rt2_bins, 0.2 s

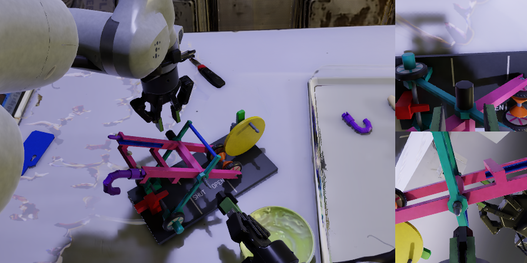R 369 52 135, 78 62 2, -35 41 84, 6. L 550 193 182, -2 3 -100, 60 -80 -4, 36. Camera -8 13 846, 62 13 -78, 9 -99 -9

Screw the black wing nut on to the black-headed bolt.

0 128 128 128 127 128 128 255 128 128 128 128 128 128 150
